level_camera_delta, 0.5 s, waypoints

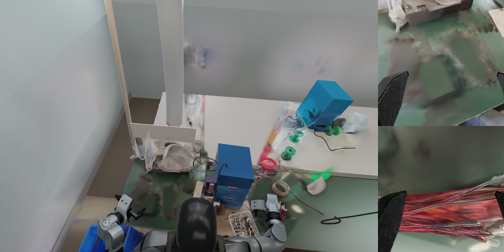R 450 1028 292, 22 97 -5, 22 0 97, 82. L -213 858 283, 42 59 69, 87 -5 -49, 82. Camera 1047, 2 75 66, 100 -3 0

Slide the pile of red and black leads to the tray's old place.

R512501494497500495501
